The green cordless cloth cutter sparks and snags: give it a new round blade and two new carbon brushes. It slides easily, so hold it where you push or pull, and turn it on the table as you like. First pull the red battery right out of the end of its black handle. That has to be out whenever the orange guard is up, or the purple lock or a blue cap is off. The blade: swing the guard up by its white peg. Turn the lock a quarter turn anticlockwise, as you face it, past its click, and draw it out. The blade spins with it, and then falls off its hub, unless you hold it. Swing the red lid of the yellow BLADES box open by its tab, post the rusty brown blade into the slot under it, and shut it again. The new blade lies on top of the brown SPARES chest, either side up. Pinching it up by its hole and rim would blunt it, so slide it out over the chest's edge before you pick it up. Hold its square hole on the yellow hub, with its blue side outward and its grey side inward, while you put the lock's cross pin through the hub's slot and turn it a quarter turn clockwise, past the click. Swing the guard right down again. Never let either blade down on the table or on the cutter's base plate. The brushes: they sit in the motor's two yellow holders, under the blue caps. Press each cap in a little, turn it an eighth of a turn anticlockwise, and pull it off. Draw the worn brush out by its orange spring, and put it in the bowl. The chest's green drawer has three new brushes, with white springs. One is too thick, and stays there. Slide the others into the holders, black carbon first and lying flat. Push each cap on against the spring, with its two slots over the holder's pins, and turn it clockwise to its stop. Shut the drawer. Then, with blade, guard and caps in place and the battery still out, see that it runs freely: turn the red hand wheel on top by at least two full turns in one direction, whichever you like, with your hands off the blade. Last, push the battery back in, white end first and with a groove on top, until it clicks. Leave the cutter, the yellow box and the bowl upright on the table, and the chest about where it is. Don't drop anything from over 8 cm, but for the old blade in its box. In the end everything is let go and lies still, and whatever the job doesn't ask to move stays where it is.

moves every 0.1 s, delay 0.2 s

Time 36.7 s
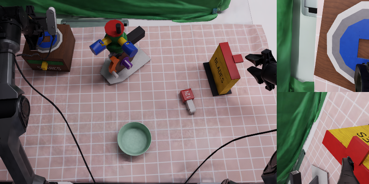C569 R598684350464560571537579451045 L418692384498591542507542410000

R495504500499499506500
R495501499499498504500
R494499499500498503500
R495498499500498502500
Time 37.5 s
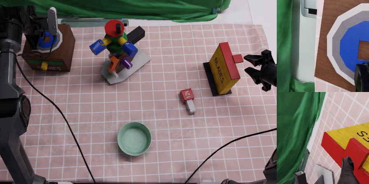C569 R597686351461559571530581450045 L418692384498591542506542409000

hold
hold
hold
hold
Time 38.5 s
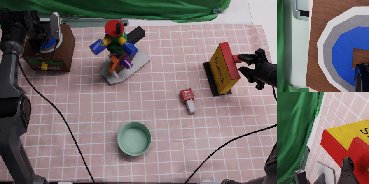C569 R593691354458558570529581449045 L419699383498592540506540409000

R500494507505497492494 L501510502
R501490504508494486500 L501509501
R500487503511491481500 L500508495
R499485502512489479500 L499508489
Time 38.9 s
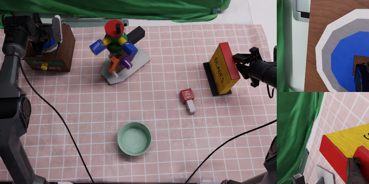C569 R592693357459558570531581451034 L419702384497590543505543410000

R498485501511489478500 L499508485
R497487501511489478500 L499508482
R496487500511489478500 L499508482
R495488500510489478500 L499509482
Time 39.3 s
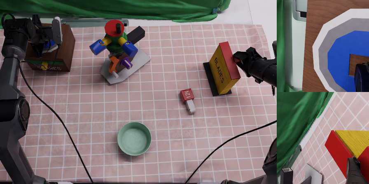C569 R592689358462558572552578465034 L419702382497590544505544410000

R494489499510490478500 L499509482
R493489499510490478500 L499509481498499499500
R492490499509489478500 L499509480
R492490499509489478500 L498509480497498499500
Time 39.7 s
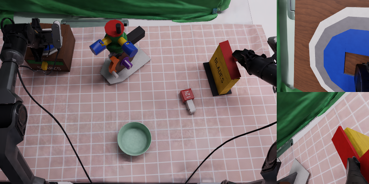C569 R590686357466558574571568480034 L420702378497589545505545411000

R491491499509489477500 L497509481497498499500
R491492498509490477500 L497509480497498499500
R491493498508490477495 L497509480497498499500
R491493498508490477495 L497509480497498499500
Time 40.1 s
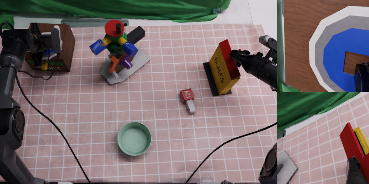C569 R587684357469558575586552495034 L420702374497589545505545411000

R490494498508489478500 L497509480497498499500
R490495498508489478500 L496509480497498499500
R490496498507489477500 L497509484497498499500
R490496498507490477500 L497509488497499499500
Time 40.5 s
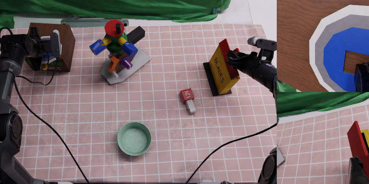C569 R584682357473558577595531510029 L420702370497589545506545411000

R490497498507490477500 L497509491497499499500
R490497498507490477500 L497509492497499499500
R491498499507490477500 L497509492497498499500
R491498499507490477500 L497509492497498499500
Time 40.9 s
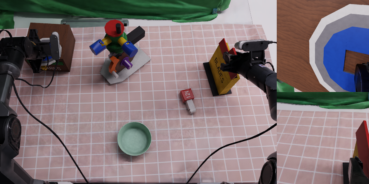C569 R581682356477559577597508523029 L419702368497589545506545411000

R494498499505493484500 L498508493497499499500
R495498499505493485500 L498507494497499499500
R494499499505493484500 L498507495
R494499499504494485500 L498507496
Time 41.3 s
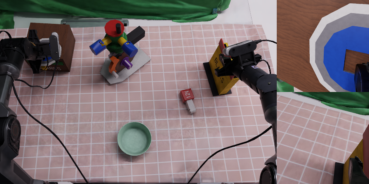C569 R578682355480559578594488533029 L419702368497589546507546411000

R494499499504493484500 L499506496
R494499499505493483500 L499506496
R495499499505494484500 L499506496
R497498500504496489500 L499506496
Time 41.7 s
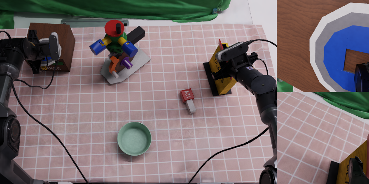C569 R576683355483560578588473540029 L419702368497589546507546411000

R499497501503498494500 L499506496
R500496501502499497500 L499506496
R501496501 L499506496
R500496501 L499506496
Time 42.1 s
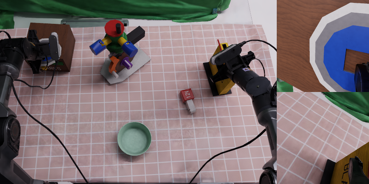C569 R575684355485560579582463544029 L419702368497589546507546411000

R500496501 L499506496
R501496501 L499506496
R501496500 L499506496
R501497500 L499506496
L499506496
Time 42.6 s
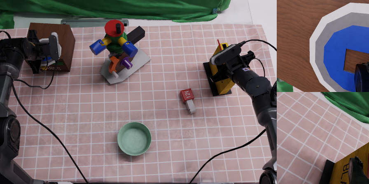C569 R575683355485559579582463544029 L419702368497589546507546411000

L499506496
L499506496
L499506496
R500500500500500500511 L499504499
R500500500500500500511 L499502501
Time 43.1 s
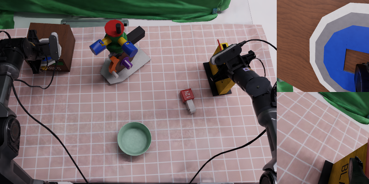C569 R575683355485559580582462543029 L419702368497589546507546411000

R500500500500500500506 L499500503
L499498505
R502493487 L499497507
R503485475 L498495508
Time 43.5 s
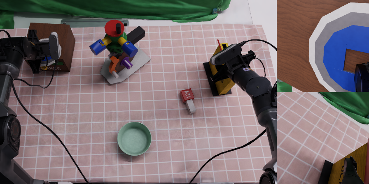C569 R575683355485559580582462543039 L419702368497590544507544411000

R503484470 L498495509
R496495466498499499500 L498486509
R489506463498498497500 L499477509
R483512461499498496500 L499470509503501501500
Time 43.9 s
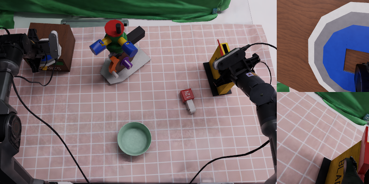C569 R575677348486557581581459543039 L419702368498591541508541409000

R478515464501496496493 L510469510509498499514
R476517469503495496493 L520473510513495497506
R474518472505494495500 L528475510516492496500
R469517484506492495494 L533475510519491494500
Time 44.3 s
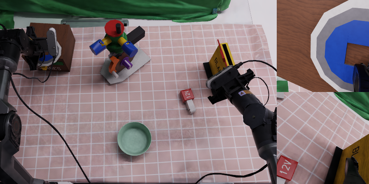C569 R569680335485558580577456547035 L419699367498592539510539408005

R465516496506492496494 L533475510520491493505
R462514504507491497500 L532475509520492493505
R474511505504495498500 L523476510516495495500
R474511509504495498500 L523477508516495494500
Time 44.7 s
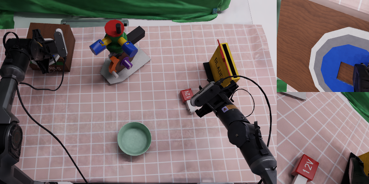C569 R557685330480554582569448551028 L427697366498587549522548415004

R471512514504494498500 L525478507517495493500
R464514517504493497500 L530478505519494491500
R474510513503495499500 L524477507516496493500
R473508514504495499492 L523478506516497491505
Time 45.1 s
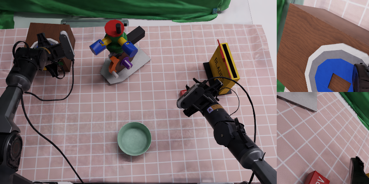C569 R548689333475551583563444554028 L433697365499582557531554422005

R469508516505494499492 L524480504517497490505
R462511518506493498500 L528481502518497488500
R472507514505495499500 L524480505516498491500
R472508512505494499495 L523480505515499490500
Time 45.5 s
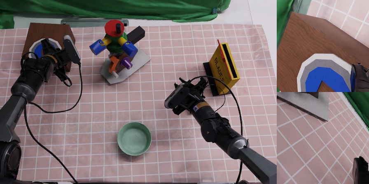C569 R538694336470549582557440556020 L439698362502577564540558429009

R468510512506492499495 L524481502516500488500
R461514512507490498500 L526482499517500485500
R471509509506493499500 L523480502514501488500
R470508509507491499494 L522480502513502487506
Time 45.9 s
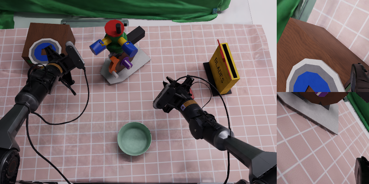C569 R529699340465546582550436558016 L443699360506570571548560436009

R466510509507489500494 L523482499513503485506
R461511509508487500500 L523484497513503483500
R459512509508487500500 L523484496512503481500
R458513510509487500500 L522483496511504480500
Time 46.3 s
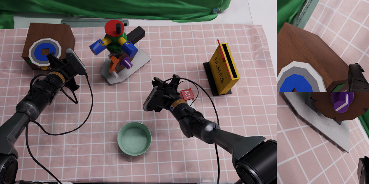C569 R519703342457541580542431559010 L447701357513564575555559440014

R458513511509487500500 L522483495511505480500
R458515510509488500491 L520484494509506480506
R458517510509489500491 L519484494508506480506
R459519510509489500500 L518485493507507480500
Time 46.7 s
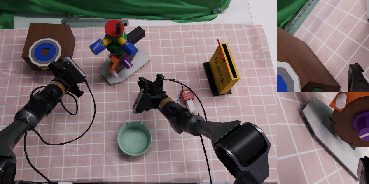C569 R506709345445536576532425558005 L451703352525558578564551442015

R472512507506492500500 L519485490506509478500
R485505505504496500500 L518487487505510476500
R494500503 L518487484503511474505
R497499503 L518489482502512474505
